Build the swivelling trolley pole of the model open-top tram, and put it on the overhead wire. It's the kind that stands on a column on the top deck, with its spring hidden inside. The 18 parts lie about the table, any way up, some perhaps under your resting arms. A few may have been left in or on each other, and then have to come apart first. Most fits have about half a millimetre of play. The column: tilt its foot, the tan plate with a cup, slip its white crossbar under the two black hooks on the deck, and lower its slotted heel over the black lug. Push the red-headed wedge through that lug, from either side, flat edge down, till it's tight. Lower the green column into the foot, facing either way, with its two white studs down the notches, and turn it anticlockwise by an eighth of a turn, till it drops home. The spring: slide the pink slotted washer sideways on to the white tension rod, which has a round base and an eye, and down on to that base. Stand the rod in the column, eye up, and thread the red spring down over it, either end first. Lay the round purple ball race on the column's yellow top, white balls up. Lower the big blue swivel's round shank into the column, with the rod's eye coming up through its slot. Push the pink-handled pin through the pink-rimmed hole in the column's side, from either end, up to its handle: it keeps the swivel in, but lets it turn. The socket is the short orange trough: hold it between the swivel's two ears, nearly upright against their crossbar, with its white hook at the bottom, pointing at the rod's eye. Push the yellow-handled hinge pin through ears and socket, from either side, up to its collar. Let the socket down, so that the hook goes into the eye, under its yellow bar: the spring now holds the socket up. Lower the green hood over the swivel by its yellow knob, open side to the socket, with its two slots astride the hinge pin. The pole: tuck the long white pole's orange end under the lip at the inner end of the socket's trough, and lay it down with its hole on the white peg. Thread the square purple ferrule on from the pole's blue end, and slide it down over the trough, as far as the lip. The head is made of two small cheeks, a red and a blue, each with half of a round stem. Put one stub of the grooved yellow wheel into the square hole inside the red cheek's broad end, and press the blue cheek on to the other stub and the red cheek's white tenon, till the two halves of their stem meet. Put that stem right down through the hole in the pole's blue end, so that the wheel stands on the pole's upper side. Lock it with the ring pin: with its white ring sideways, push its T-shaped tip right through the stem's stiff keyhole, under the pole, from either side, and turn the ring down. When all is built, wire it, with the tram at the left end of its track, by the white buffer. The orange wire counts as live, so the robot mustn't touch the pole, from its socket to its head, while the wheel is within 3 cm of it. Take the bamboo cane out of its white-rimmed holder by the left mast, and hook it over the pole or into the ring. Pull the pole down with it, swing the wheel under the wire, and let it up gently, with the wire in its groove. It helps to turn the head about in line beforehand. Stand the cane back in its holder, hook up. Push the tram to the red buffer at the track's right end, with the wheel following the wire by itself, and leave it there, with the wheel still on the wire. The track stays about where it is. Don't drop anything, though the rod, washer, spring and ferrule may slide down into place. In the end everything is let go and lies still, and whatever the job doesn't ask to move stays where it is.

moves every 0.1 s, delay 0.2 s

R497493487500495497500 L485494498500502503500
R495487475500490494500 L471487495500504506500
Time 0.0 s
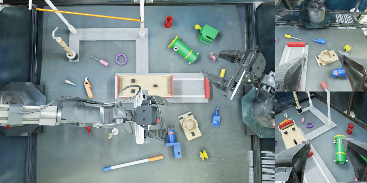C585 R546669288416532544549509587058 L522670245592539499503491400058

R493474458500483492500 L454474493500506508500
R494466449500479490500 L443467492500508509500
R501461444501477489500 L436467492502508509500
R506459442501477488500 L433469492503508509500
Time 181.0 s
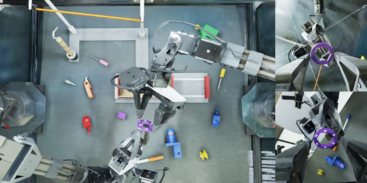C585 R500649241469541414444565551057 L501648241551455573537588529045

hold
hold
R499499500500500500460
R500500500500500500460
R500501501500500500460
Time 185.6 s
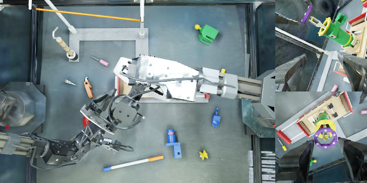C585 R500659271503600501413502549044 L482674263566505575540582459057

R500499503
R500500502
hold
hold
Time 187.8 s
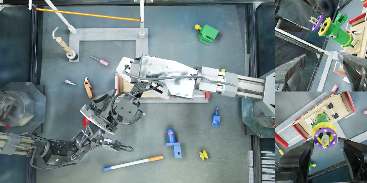C585 R500667273502600501413501550044 L482674263566505575540582459057

R502504499
R501504499
R501503499
hold
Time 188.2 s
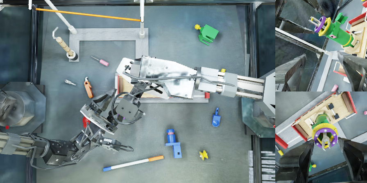C585 R501669273501600501413501550044 L482674263566505575540582459057

hold
hold
R501498499
R501499500
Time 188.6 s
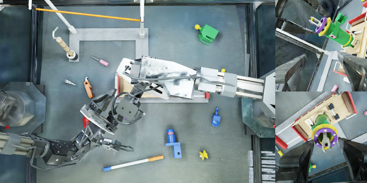C585 R501670273501600501413501550044 L482674263566505575540582459057

hold
hold
hold
hold
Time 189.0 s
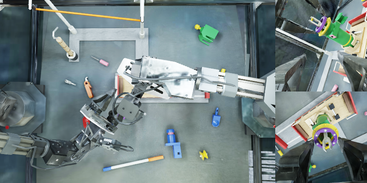C585 R501669273501600501413501549044 L482674263566505575540582459057

R500501500
R499502500
R500504500
R500504500
R500504500
R499504500
R500504500
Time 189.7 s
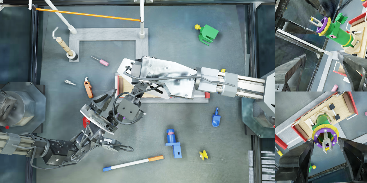C585 R501670273501600501413501549044 L482674263566505575540582459057

R499504500500499499490
R500504500
R500504500
R499504500
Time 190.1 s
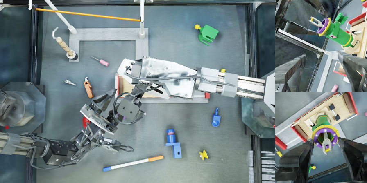C585 R501671273501600501413501549044 L482674263566505575540582459057

R499504500
R499504500
R499504500
R499503500
R499503500
R500500500
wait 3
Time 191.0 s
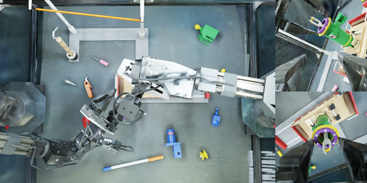C585 R501671273502600501413501549044 L482674263566505575540582459057

R500500500500500500514
R500499500500500501514
R500500500500500500512
hold
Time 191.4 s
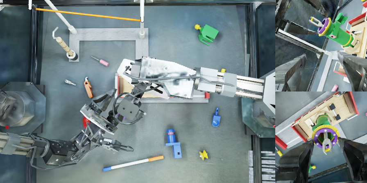C585 R501671273502600501413501549050 L482674263566505575540582459057

hold
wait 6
R500493500 L492491502492498498500
R501487500 L485483503484495496500
R500479500 L475471504474493492500
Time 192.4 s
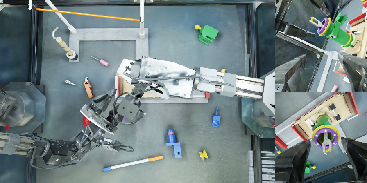C585 R501671273502600501413502549057 L482673263566506575540582459057

R500474500 L469467502467492490500
R500473500499499501500 L466464499463494488500
R500475500 L466464498461496488500
R498494489493486503500 L466464495460498486500
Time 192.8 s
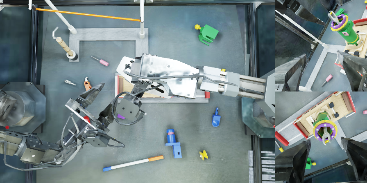C585 R501664273502600501413501548057 L473664265560523576551562441057

R498512480487475506500 L466464493460500485500
R504526465481472507500 L466464491461503484500
R512530454478474506500 L465463491462504484500
R521534451477480502494 L463462490464507483500
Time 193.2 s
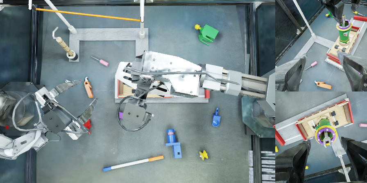C585 R500664268499600491404502529057 L460651264565546561560518422057

R528539453477484498494 L462460488465509481500
R533541457478488497494 L465462487470509481500
R535542460479490496500 L469466487475509482500
R535542461480493497500 L483479489486507489500
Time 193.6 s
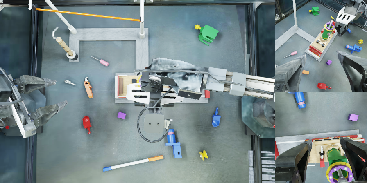C585 R506675255502595468400503505052 L448639262577552536554475420057

R536544463480495498500 L495490494495504496500
R531545462480498502500 L502497496
R526546461480501504500 L504497498
R517539468487503502500 L505498497
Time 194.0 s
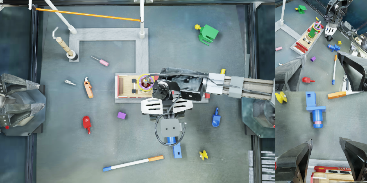C585 R519693239510582444401505490050 L439631259587545520543450425057

R510531475494504499500 L505498498
R507519484497502498500 L504499498
R506511489498500497500 L503500498
R506506494499500497500 L502500500
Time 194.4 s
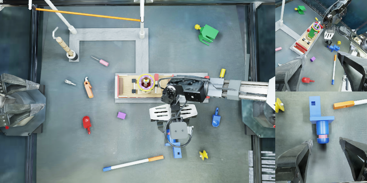C585 R523704231504575434400498492050 L439631259587545519542450424057

R506505495499500497500
R505504496
R506504495
R505503496
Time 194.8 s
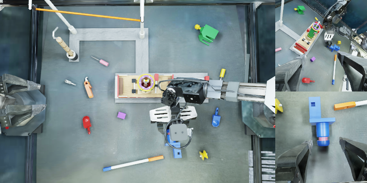C585 R523705230504575434400498492050 L440631259587545519542451424057

R504502497
R502501498
hold
hold
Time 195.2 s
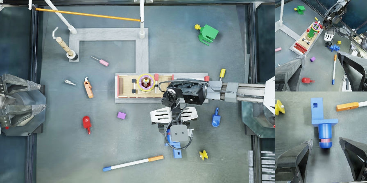C585 R524706229506574433400500491050 L440631259587545519542451424057

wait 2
R500505497
R499509494499501501500
R499513492
R498512493
R498509495
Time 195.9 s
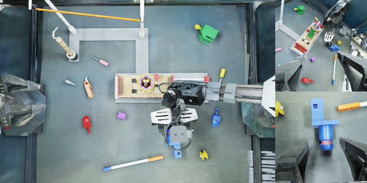C585 R525708227505573432400500492050 L440630259587545519542451424057

R499508496
R500507495
R500506495
R500506495
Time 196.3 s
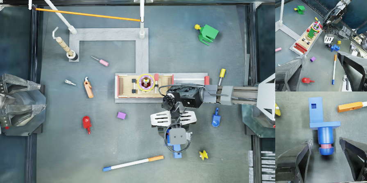C585 R524711225505573432400500493050 L440630259587545519542451424057

R499506495
R500506496
R500504498
R500502499
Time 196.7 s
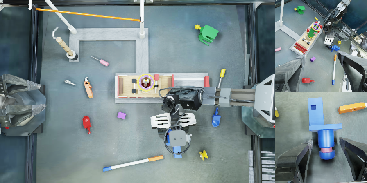C585 R525713223505573432400500493050 L440630259587545519542451424057

hold
hold
hold
R500501500500500500460
R499501500500500500460
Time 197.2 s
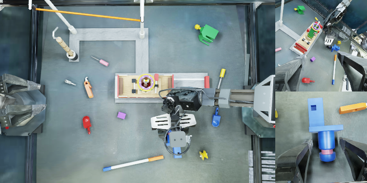C585 R525714223505573432400500493050 L440630259587545519542451424057

R499500500500500500464
R500500501500500500472
R500500500500500500472
R500500500500500500472
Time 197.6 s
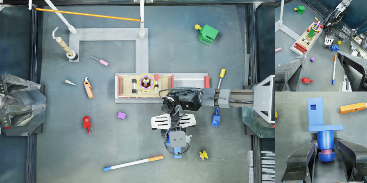C585 R525714223505573432400500493029 L440630259587545519542451424057

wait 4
R499494501 L505501494506503505500
R500488501 L510503489512507511500
R500479501 L515504481521511518500
R498470501 L517504478526513521500
R488456503500508502490 L518504474529515523500
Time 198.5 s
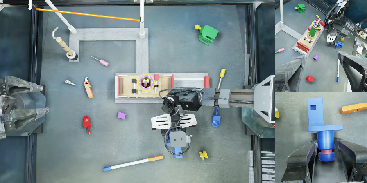C585 R526713223506573432400502493029 L442631257584551520542462418057

R480446506500516502490 L517503474530514522500
R464443511500522506490 L516502476531513521500
R453445516500525509490 L515501475532513520500
R445446521500527511490 L514501475532512520500
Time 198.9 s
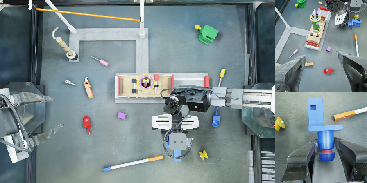C585 R523701223500573432400503504029 L449634248571565527530506405057

R444446523499528512490 L514500475533512519500
R444444523497528513490 L513499476533511518500
R445443524496528514490 L513499477533511518500
R445441525495528514490 L512498478532509518500
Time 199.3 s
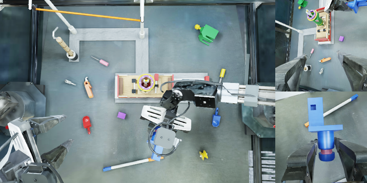C585 R506686228473572436406495534029 L455636238558568544506551414057

R446439525494528514490 L512498480533508517500
R448437527492528514490 L512500481533507517500
R450436527490527514490 L511500482532505518500
R456440526490524513490 L509501488531501520500
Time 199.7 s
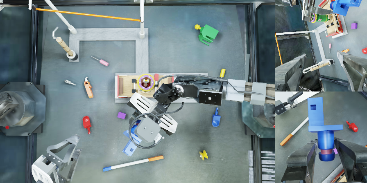C585 R489672235446564446423488563029 L461639229549559564478580444057

R462444524490521513490 L507501494530497520500
R476460517494514509490 L505500507520496513500
R487474511497507506490 L504499516510496506500
R494482507499503504490 L501495517503496500500
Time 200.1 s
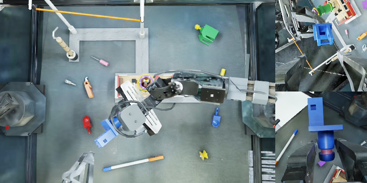C585 R476657242427552456443489582029 L465643224538542583451585479057

R495485506499502504490 L499493513501497498500
R496486506500502503490 L496492508500498497500
R496487507500502503490 L495492506499499497500
R497490506500502502490 L495491506499499497500
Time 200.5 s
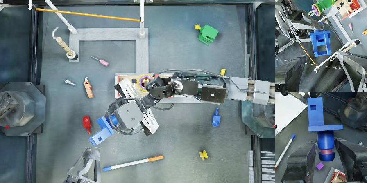C585 R474655243424550457446489583029 L467644227534538586448584483057

R498492504 L495492506499499497500
R499495502 L495491505499499497500
R500496500 L496493504
R501497500 L498496502
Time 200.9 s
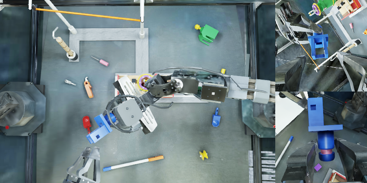C585 R473653244423549459447489584029 L467644227534538586448584483057

R501497500 L499498501
R500498500
R500498500
R500498500
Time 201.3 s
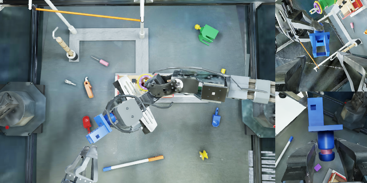C585 R473653244423548459448488584029 L466642228534538586450585483057

hold
hold
hold
hold
L502501502
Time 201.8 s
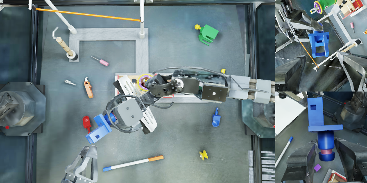C585 R473652244423548459448488584029 L466642228534538586450585483057

L504501504
L504501505500499500500
L504501507
L505501508
L505502506
L504503506
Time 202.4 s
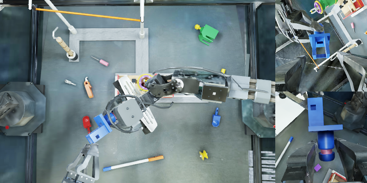C585 R473652244423548459448488584029 L467643230534538586450585482057

L503503507
L503503508
L504502509
L504503509
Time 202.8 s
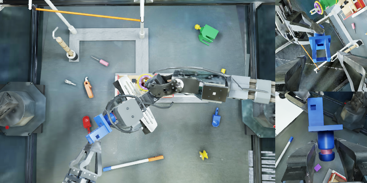C585 R473652244423548459448488584029 L468644232533537586450585482057

L504503508
L504503508
L503503508
L502503507
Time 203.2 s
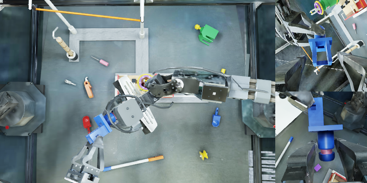C585 R473652244423548459448488584029 L469644234533538586450585483057

L503502507
L503503508
L503502507
L502501505
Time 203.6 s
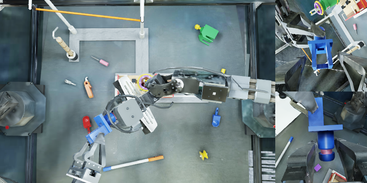C585 R473652244423548459448488584029 L470645236533538586450585483057

L501501503
hold
hold
hold
